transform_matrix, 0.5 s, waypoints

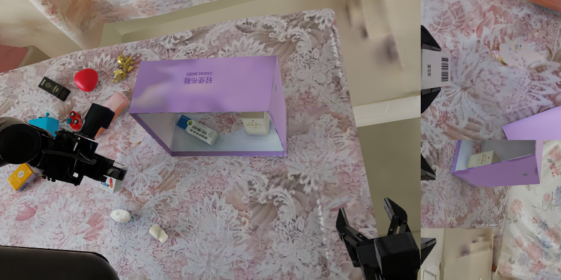R 252 -270 170, 85 23 -47, 26 -96 0, 69. L 335 299 69, 7 0 -100, -34 -94 -2, 40. Camera 155 -198 890, 29 28 -91, 8 -96 -27
right matrix: 0.456 0.264 0.850 0.252 0.126 -0.965 0.232 -0.270 0.881 0.001 -0.473 0.170; gripper: 0.069
left matrix: 0.938 -0.340 0.068 0.335 -0.341 -0.940 -0.003 0.299 0.065 -0.020 -0.998 0.069; gripper: 0.040

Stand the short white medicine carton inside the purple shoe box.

right gripper: 0.070
left matrix: 0.781 -0.173 0.601 0.340 -0.185 -0.982 -0.042 0.185 0.597 -0.078 -0.798 0.087; gripper: 0.000
